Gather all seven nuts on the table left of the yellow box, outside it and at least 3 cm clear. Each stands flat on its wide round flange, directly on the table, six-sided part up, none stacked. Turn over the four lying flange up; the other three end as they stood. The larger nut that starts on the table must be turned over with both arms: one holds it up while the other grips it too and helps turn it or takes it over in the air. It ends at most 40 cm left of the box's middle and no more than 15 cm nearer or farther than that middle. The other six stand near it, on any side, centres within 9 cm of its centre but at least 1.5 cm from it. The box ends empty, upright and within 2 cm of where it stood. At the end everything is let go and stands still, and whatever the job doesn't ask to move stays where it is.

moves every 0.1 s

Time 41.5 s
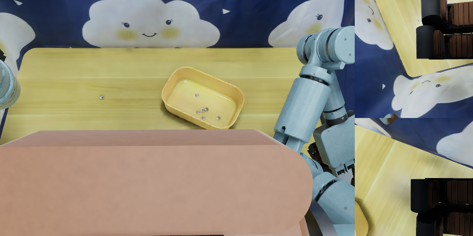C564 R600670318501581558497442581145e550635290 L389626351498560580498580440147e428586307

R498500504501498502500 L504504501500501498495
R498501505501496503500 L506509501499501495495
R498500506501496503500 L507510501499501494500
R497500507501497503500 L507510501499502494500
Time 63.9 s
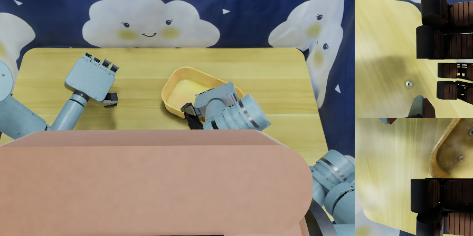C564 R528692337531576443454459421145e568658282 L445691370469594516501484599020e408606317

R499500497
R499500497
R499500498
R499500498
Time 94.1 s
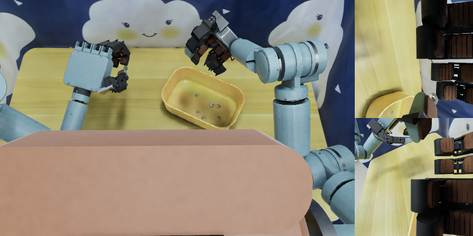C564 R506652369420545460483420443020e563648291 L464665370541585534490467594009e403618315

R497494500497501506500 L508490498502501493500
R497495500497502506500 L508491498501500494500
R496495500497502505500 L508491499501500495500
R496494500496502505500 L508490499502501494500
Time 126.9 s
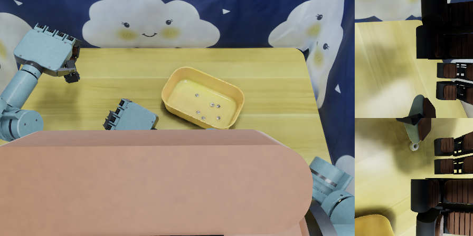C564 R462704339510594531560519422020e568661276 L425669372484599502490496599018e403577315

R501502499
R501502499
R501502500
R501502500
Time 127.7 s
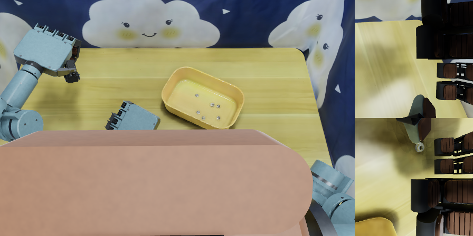C564 R463706338511594531560519422020e568662274 L425669372484599502490496599018e403577315

hold
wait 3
R501500501
R501501502
R501501502
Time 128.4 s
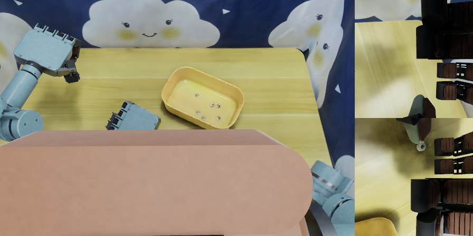C564 R464706339511594531560519422020e568662274 L425669372484599502490496599018e403577315

R502501502
R502500502
R501501502
R501501502
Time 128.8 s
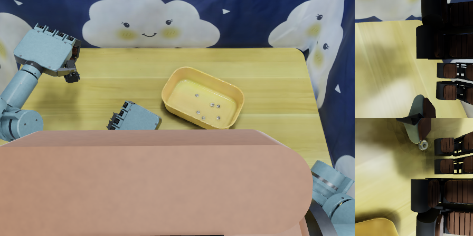C564 R464707339511595531560518422020e568662274 L425669372484599502490496599018e403577315

R501501502
R501500502
R502500502
R502501502
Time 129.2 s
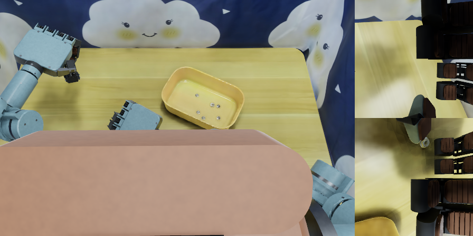C564 R464707340511595531560518422020e568662275 L425669372484599502490496599018e403577315

R501501502
R501501502
R502501502
R502500502
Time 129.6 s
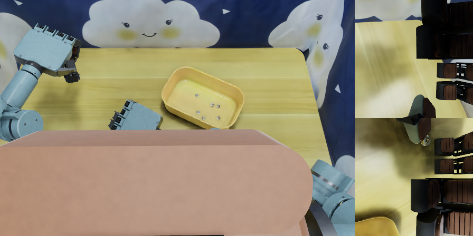C564 R465708340511595531560518422020e568662275 L425669372484599502490496599018e403577315

R501500502
R500501501
R500502500
R500502500
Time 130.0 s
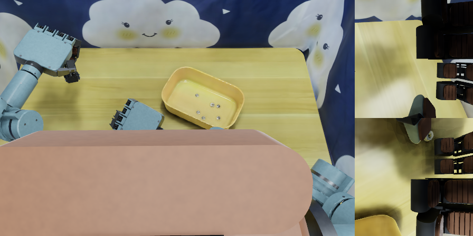C564 R466708341511594531560519422020e568661275 L425669372484599502490496599018e403577315

R500502500
R500502500
R500502500
hold
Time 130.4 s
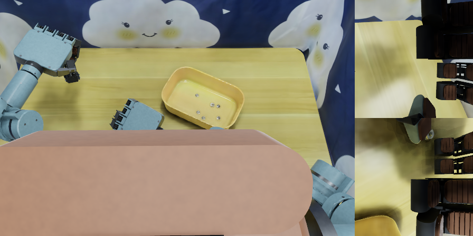C564 R466709342511594531560519422020e567661275 L425669372484599502490496599018e403577315

R500502500
R501502500
hold
hold
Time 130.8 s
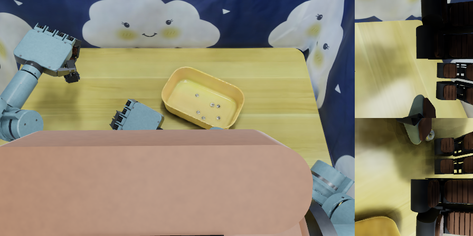C564 R466709342511594531560519422019e567661275 L425669372484599502490496599018e403577315

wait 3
R499499499
R498498498
R499499498
hold
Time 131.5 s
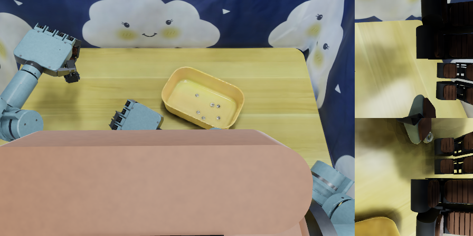C564 R465709341511594531560519422020e567661274 L425669372484599502490496599018e403577315

hold
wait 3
R501500501
R501500502
hold
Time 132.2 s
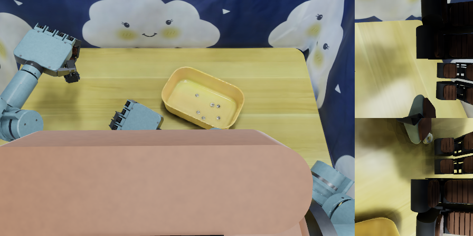C564 R465709341511594531560519422020e567661274 L425669372484599502490496599018e403577315

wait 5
R501500501
R501500502
hold
hold
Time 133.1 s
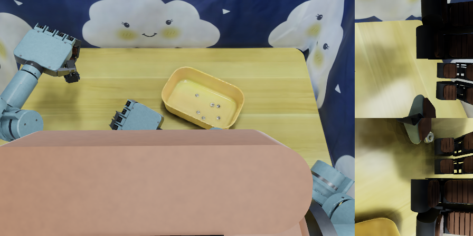C564 R465709341511595531560518422020e567661275 L425669372484599502490496599018e403577315

hold
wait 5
R500500501
hold
hold
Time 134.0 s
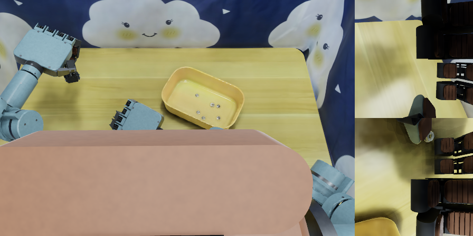C564 R465709341511595531560518422019e567661275 L425669372484599502490496599018e403577315

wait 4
R500501500500500500495
R500502500500500500495
R500502501
R500502500
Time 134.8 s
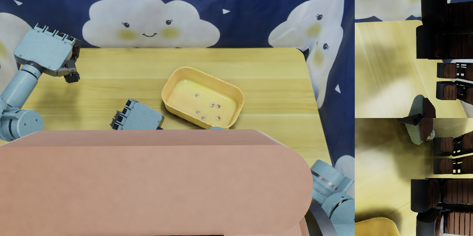C564 R465709342510595531560519422016e566661275 L425669372484599502490496599018e403577315

R500503500
R500503500
hold
hold
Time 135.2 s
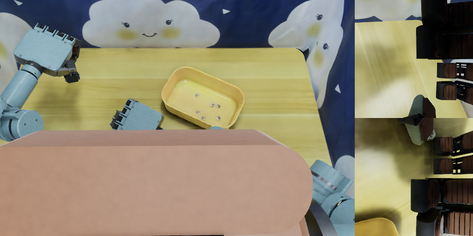C564 R465709342510594531560519422015e566661275 L425669372484599502490496599018e403577315

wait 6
R501501500
R500502500500500500493
R500503500500500500493
hold
hold
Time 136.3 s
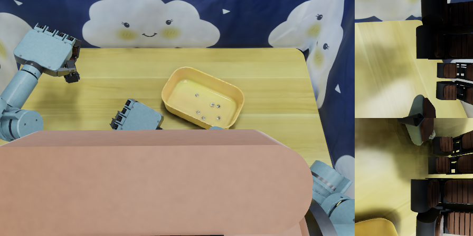C564 R465709342510594532560520423008e565660274 L425669372484599502490496599018e403577315

R500498500
R500496500
R500495500
R500494500
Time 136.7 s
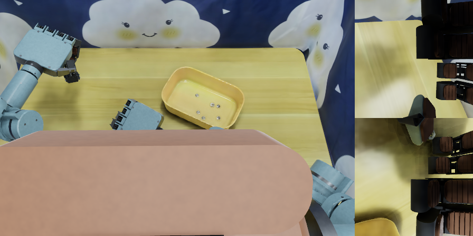C564 R465709342511595530560518422008e567661275 L425669372484599502490496599018e403577315

R500493500
R501493500
R500496500
hold
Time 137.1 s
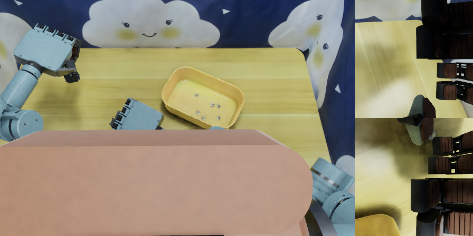C564 R465707341511595530560518422008e568661276 L425669372484599502490496599018e403577315

hold
hold
R497499500
R495500500
R494500500
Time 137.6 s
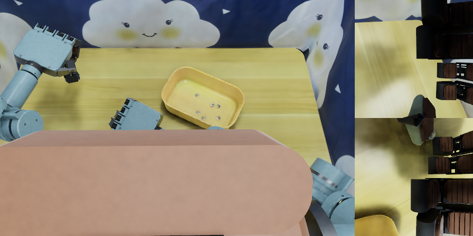C564 R464707342511595531560518422008e567661276 L425669372484599502490496599018e403577315

R495500500
R496500500
R496500500
R496500499
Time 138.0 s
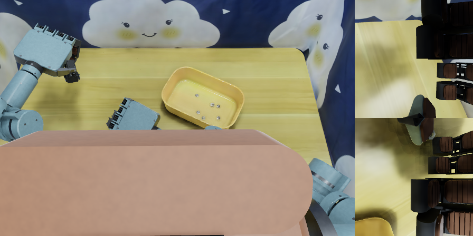C564 R463708342511595530560518422008e565660275 L425669372484599502490496599018e403577315

R496500499
R496500500
R497500500
R498500500
